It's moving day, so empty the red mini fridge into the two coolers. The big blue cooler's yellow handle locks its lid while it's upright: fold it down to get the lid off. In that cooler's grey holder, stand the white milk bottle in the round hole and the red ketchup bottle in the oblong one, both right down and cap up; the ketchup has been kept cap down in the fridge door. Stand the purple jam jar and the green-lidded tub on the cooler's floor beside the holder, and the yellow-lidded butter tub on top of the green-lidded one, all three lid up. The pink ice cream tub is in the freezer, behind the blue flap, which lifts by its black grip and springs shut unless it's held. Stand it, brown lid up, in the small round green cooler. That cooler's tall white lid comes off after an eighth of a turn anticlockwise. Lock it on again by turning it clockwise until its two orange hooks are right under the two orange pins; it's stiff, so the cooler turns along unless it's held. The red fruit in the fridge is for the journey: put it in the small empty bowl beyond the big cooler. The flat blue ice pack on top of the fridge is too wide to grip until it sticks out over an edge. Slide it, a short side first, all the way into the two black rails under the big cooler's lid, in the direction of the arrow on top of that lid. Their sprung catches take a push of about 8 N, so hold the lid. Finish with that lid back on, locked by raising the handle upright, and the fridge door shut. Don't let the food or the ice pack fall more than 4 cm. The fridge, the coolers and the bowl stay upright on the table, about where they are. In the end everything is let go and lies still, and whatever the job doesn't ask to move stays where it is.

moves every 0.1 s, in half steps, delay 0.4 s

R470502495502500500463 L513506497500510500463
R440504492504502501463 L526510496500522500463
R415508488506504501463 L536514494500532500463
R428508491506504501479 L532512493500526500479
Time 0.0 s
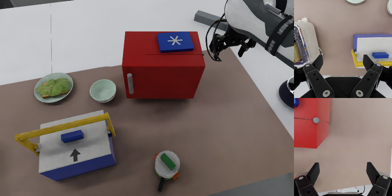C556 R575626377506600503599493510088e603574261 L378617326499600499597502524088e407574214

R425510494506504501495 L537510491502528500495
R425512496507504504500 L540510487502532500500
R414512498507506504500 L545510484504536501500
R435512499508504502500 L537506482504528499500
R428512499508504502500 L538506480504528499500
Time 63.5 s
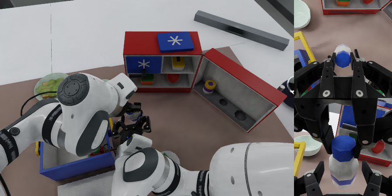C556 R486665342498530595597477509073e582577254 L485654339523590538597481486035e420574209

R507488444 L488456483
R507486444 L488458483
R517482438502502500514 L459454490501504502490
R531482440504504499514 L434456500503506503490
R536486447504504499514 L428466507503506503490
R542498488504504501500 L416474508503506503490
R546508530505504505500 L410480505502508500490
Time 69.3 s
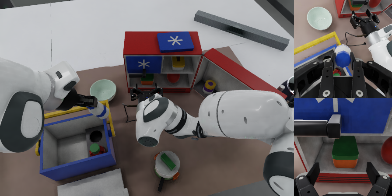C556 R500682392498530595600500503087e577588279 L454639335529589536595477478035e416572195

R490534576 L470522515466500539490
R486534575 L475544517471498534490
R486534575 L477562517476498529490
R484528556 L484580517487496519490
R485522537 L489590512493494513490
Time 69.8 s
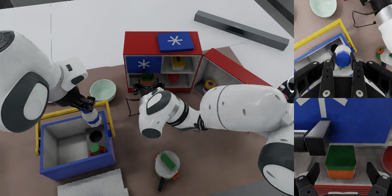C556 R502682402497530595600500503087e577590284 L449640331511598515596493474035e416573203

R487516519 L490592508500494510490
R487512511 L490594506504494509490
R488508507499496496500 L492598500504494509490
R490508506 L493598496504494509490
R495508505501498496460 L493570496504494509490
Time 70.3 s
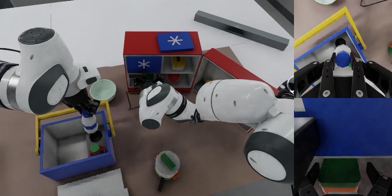C556 R502686410497530595600502502087e576595289 L447654333503600503596498473035e416575215

R497506503500500498460 L492542498506494508490
R496502501500500498460 L492516500506494508490
R496500499500500500460 L492504500506494508490
R499498498500500500460 L492502500506494508490
R500498498500500500460 L492502500506494508490
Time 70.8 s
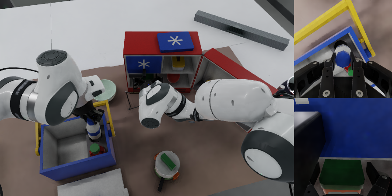C556 R501687411497531595600500504071e575596290 L447669333502600502596498473035e416576218

R500498498500500500460 L495502497504496507490
L496502493
L498498493
L498496493
L497496495
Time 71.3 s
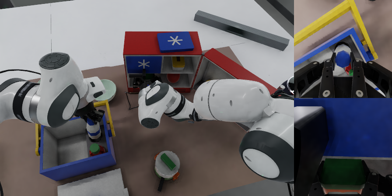C556 R501687411496530595600500504067e575597290 L447670334500600504597501475035e416576219

R500492498 L499496496
R500486498
R502482499
R502476499
R505474470 L500512502
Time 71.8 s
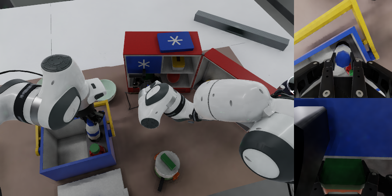C556 R500687411496530595600500504067e575597290 L446670333498600505597503476035e417576218

R506472440 L500522502
R509474438 L500522502
R516474417 L501524504
R525472407501506502490 L502526507502500499490
R529474423503508503490 L502520509
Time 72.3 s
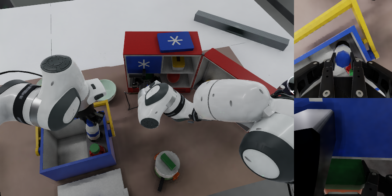C556 R499686410495531595600499506067e575596289 L446670333498600505597503476035e417575217

R531472413503508503490 L502520509505500495490
R533472407503508503490 L502518509508500494490
R533474424503508503490 L501512506505500495490
R533472415505508503490 L495512495510500492490
R534470410505508505490 L491512486515500489490
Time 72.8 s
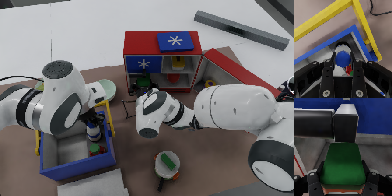C556 R496686397493532595600498507067e575592283 L446674333499600507597503476035e417575217

R534472426503508505490 L492508484513500489490
R524464419505506505490 L491514479511500488490
R514454417505504505490 L490520481509502490490
R507450411505502505490 L493520486509504490490
R500446405505500505490 L494522490506504491490
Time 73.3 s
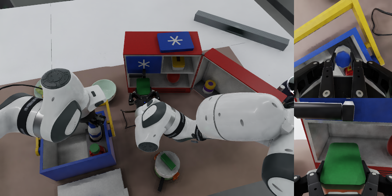C556 R496686384493532594600498508067e576587277 L446676334501599515597502477035e417575215

R496442404507500504490 L496524493504504493490
R496440406507498504490 L497526495501504494490
R507450430506500501490 L499518498499504494490
R509450430506500501490 L498510500497504495490
R509450428504500499490 L500506500497504495490
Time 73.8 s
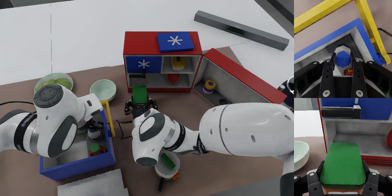C556 R491681370489532594599500511067e578583270 L445681331504598521597501478034e416574211

R503446418504498499490 L500504500497504495490
R508452432 L500504500497504495490
R509450430507498498490 L500504500497504495490
R510450426505498497490 L500504500497504495490
R505448419505496497490
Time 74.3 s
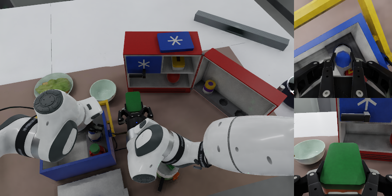C556 R484676357484532593599502516067e580580263 L445683331504598522597501478035e416574211

R512452435505498497490
R522462458507500498490 L502504500498502500514
R533472481507504498490 L502504500498500500509
R538480495505506497490 L502504500498500500509
R538482497505506497490 L502504500498500500506
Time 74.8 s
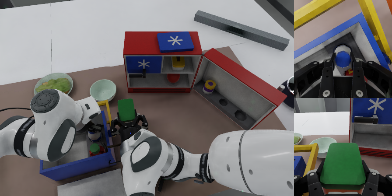C556 R478670343479532592598502522067e582577258 L445683331507598521597499476035e416574211

R535482498505506497490
R535482498505506497490 L501502502
R532482497504506499490 L503502505
R524484495 L503500505
R513490497 L503500505
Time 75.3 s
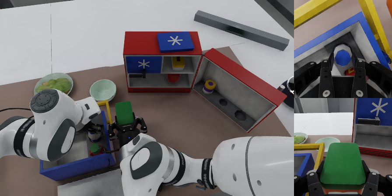C556 R478669341478532592597501523067e584576255 L445683331507598520597498476043e416574211

R504496499 L503498505
L501498504
R495504503
R495504503 L502472500
R493504502 L500446500500502502500
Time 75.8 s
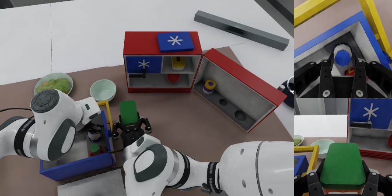C556 R483666340481530593598500520067e586575253 L445684331507598520597498476043e416574211

R493504502 L500420498499504504500
R493504502 L498404493
R493504502 L511402498498498501500
R493504502 L525404506496492501500
R493504502 L547426520490482498500
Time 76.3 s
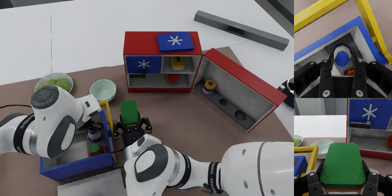C556 R483666341481530594598500520067e586575253 L446679332507598519597498475043e416574211

R493504502 L566448533487472495500
R493504502 L569472539487470495500
R493504502 L569486548485468494540
R495504503 L562494548484468498540
R496502501 L553492544485470501540
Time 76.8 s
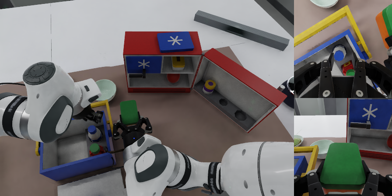C556 R483666341481530593598500520067e586575253 L451662334507599515598496479043e417574211

L538492538491474502531
L527490531493476504518
L521490524494478507505
L516488520496480507500
L514490518496482507500
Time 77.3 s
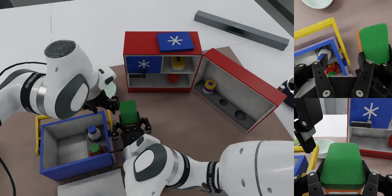C556 R482667341481530593598500520067e586575253 L464660340511599507599490494082e418577222

L510492517496482507500
L508494516498484508500
L508494516498484510500
L508494516498484510500
L505496514498486508500
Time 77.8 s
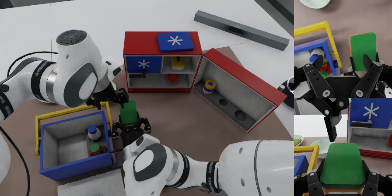C556 R482667341481530593598500520067e585575254 L469658342511599503599489503087e419580228

L499498512500488508500
L493500511502490509500
L490500508502492509500
L490500506502492509500
L490498506502492509500
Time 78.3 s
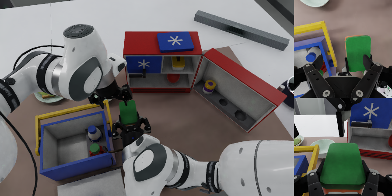C556 R482667341481530593598500520067e585575254 L471657344511599501599489508087e420581231

L495498505502494507500
hold
hold
hold
hold
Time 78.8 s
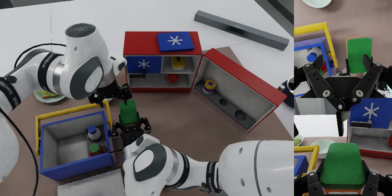C556 R482667341481530593598500520067e585575254 L470657345508600502599492510087e420582232

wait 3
L521506505499494504500
L545514509496490507500
L563518513496486509500
L568522516496488509500
L561520519496490507500
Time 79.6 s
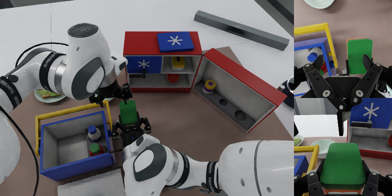C556 R482667341481530593598500520067e585575253 L470657345506600502599494512087e421583234

L537512515497492505500
L518504512
L502498509
L497494503
L496494501
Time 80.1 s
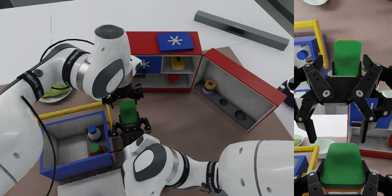C556 R482667341481530593598500520067e585575253 L481661346500600500598500519087e425587239

L496496499
L496508499
L498518500
L498524500
L498524500
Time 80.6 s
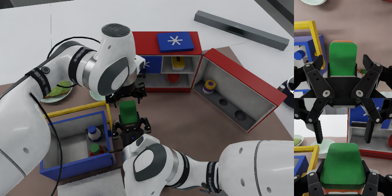C556 R482667341481530593598500520067e585575253 L482661347499600500598501521087e426589241

L498524500
L498524500
L498526500
L498528500
L498524501
L498518501
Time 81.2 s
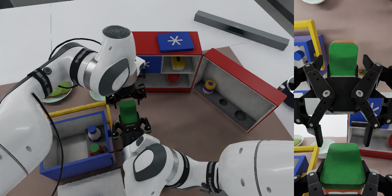C556 R482667341481530593598500520067e585575253 L482663347499600498598501521087e427589242

L498512501
L500510502
L500508502
L498508500502500499460
L497504497502500499460
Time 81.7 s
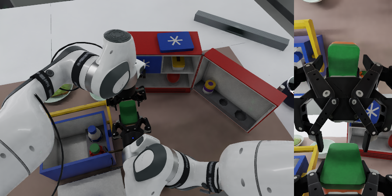C556 R482666341481530593598500520067e586575253 L482666347499600498598502521087e427589242

L497500495500500500460
L498496493500500500460
L498494493500502500460
L498494493500502500460
L497494495500502500460
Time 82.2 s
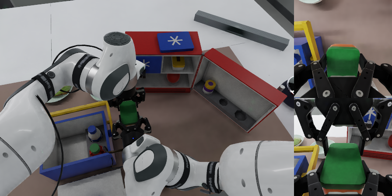C556 R482666341481530593598500520067e586575253 L482668348500600500598501521067e426589242

L497496495
R501504502 L499498496
R501504504
R503504505
R503504505
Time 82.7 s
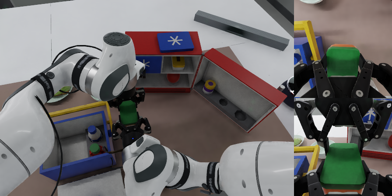C556 R482666340480530593598500521067e586575253 L482667348499600500598501521067e426589242

R503504505
R503504505
R503504505
R503504505
R503504505
R503504505
R503504505
R503504505
R503504505
R501504504
R501504504
R501504504
R500500500
R500496498
R500496498498500500521
R500496498498500500521
R499496498498500500521
R497496495498500500515
R491496486 L502496507500492498490
R489494485 L502496509502492499490
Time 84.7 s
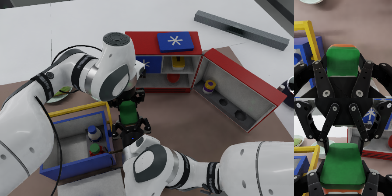C556 R482666341481530593598500520073e586575253 L482667347499600500598501519067e426589241

R489494485 L502498509502492499490
R491496486 L504498509502492499490
R492496490 L506498510502492499490
R494498492 L506500508
R497500497 L506500508
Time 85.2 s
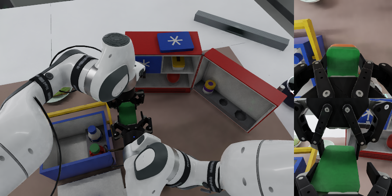C556 R483666341481530593598500520088e586575253 L481667346499600499598501517067e426588241

L507500506
R507494473 L505500505
R513488446 L505500503
R519482420 L503476503
R529476406 L504450501
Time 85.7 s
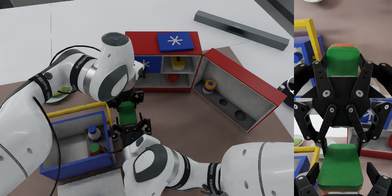C556 R482665340481531593598500520088e587575252 L481667347500600500598501521067e426588241

R556476429502506500475 L474444498
R578480457500514500475 L444446493
R572486484500514500476 L441464490
R574492516498516500492 L424482484
R575500539496518501500 L412500474498504501490
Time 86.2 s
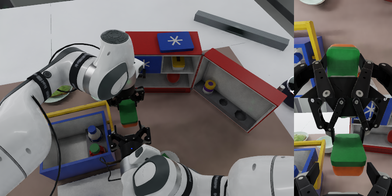C556 R482664327480533592598501521087e590573247 L481663348500600501598499521067e425588240

R580508559492520500500 L399510465497504503490
R565508553492516500500 L415510469
R566510551490516500500 L417506461500504502490
R570510550489518502500 L417502453
R578510554487520501500 L410502447500504500490
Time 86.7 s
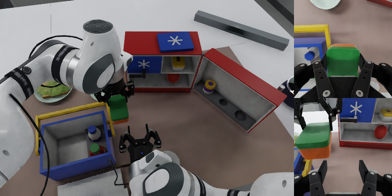C556 R495662328489536593599503510063e596572241 L469658347500600501597500524067e422585236

R565508545491516502500 L423500453
R567508545489516502500 L422498448
R571512546489516503500 L423498442500504500490
R578512552487520503500 L419498435
R566510543489516502500 L433498445
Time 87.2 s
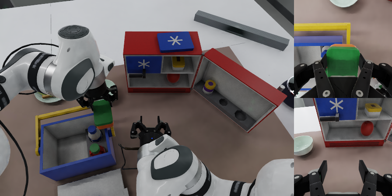C556 R506664338500543590600504498063e598572242 L455659342499600500597501526067e418580228

R568510543489516502500 L433496438502504500490
R570512544489516502500 L432494434
R578514550487520503500 L425494426500504498490
R566512541489516502500 L437494437
R570512544489516502500 L443506439
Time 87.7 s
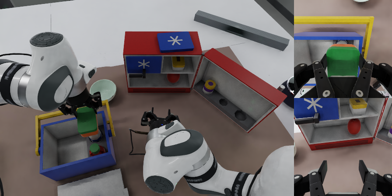C556 R516666346509550586599505487063e600571242 L443658334499600499596501527067e416576218

R573512547487518503500 L449518438
R582514553485522503500 L450530434500504498490
R562508542489516502500 L461524449
R559508543489516503500 L472534462
R563512546489518503500 L486544474502508499490
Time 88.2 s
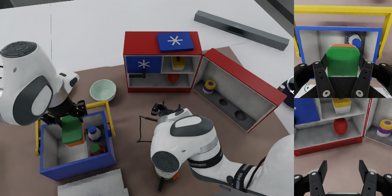C556 R529668354517557580597505475063e601571244 L432658324500600499596501529067e415573208

R576514553487522503500 L493558480502508499490
R557512545489516502500 L494546484502508500490
R559516547487518503500 L496548485500508500490
R562522548487520503500 L497550487500508500490
R573526557485522503500 L498558489502508500490
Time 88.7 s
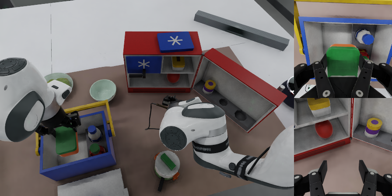C556 R541669362525564573593505463063e602571245 L428665318500600499595501530067e415572202

R556526549487516501500 L499546494500508500490
R557530553485518501500 L499552494500508500490
R561534554485520503500 L501556496500508500490
R572534561483524502500 L503566497500508500490
R556530551485518501500 L503554497500508500490
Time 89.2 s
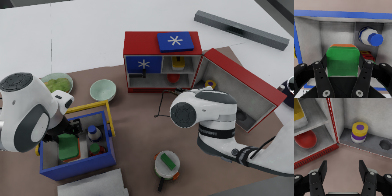C556 R554669368532570565587505452063e603571247 L427674316500600499595501530067e415572203

R534526539490512498500 L502560499498508500490
R513524524495506497500 L502560499500508500490
R503522515497504497500 L504560501500508500490
R503522511 L502558500500508500490
R503520511 L502550500498508501490
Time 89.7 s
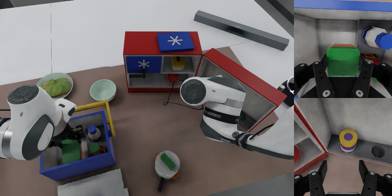C556 R564671375536575555582504442063e603572251 L427684315500600500595500530067e415573205

R503518511 L502542500498508501490
R504512509 L501536502500508502490
R504506507 L501530504500508502490
R503500503 L501528502500508502490
R502496499 L500526502500508502490
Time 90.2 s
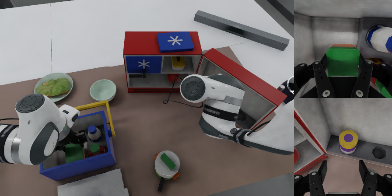C556 R564673376536576554581503442063e602572253 L427693315501600499595500530067e414573209

R501494496 L500526502500508502490
R501496496 L500526502500508502490
R501496496 L500520502500508502490
R503496497 L500516502500508502490
R503496497 L500510502499508504490
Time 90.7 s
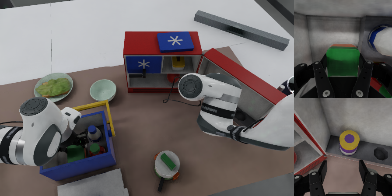C556 R564674378537576553581501441063e601573255 L427697315501600499595499530067e414574211

R503496497 L500508502501508504490
R503496497 L500508502501508504490
R503496497 L498508501501508504490
R503496497 L498508500500508502490
R503498497 L498506500500506502490
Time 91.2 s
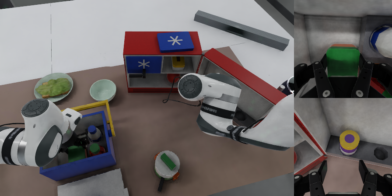C556 R564674378538576553581502441063e601573255 L427698315501600499595499530067e414574212

R503498497
R503500495
R503500495
R503502495
R501502496
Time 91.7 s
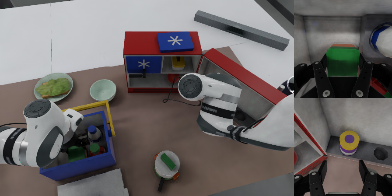C556 R564674378537576553581502441063e601572255 L427699315500600499596500528067e414574213

hold
hold
hold
hold
hold
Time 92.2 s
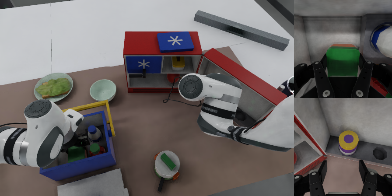C556 R565674377538576553581502441063e601572255 L427700315500600499596500527067e414574213

R518508519498498500500 L500498500500500500514
R538514538494498499500 L500498500500500500510
R549528551494496499500 L500498500500500500510
R551542560494494501500 L500498500500500500508
R547556563496494501500
R542566564496494499500
R523554551496494499500 L500470500
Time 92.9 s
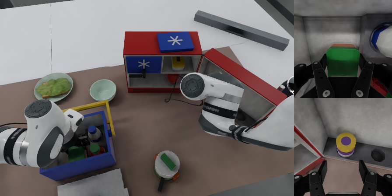C556 R569674379539576552580501440063e601573256 L427700315500600499596500527078e414574213

R505538538496494499500 L500440500
R499524531 L499438496
R495516528 L498420491
R498514526 L499412487
R498514526 L499430487
